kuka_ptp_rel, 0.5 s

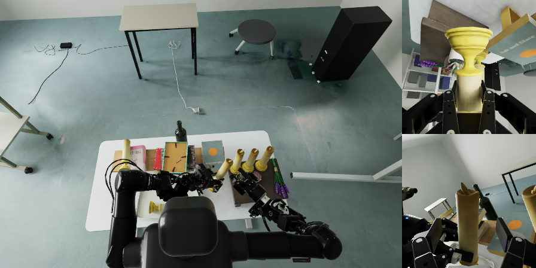R joints -16 -86 60 121 110 36 -35, 330 -233 361, 76 65 3, 58 -66 -47, 76. L joints -117 0 20 -97 43 4 21, 342 -163 278, 39 -69 -61, 85 53 -5, 41. Camera -82 -48 1383, 53 -2 -85, -4 -100 0

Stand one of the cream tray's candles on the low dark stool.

R: PTP_REL {A1 12.44, A2 13.65, A3 0.60, A4 1.06, A5 -13.24, A6 -13.10, A7 17.35}
R: GRIP(76.2)
L: PTP_REL {A1 -0.01, A2 0.00, A3 0.02, A4 0.01, A5 0.06, A6 -0.02, A7 0.05}
L: GRIP(0.0)
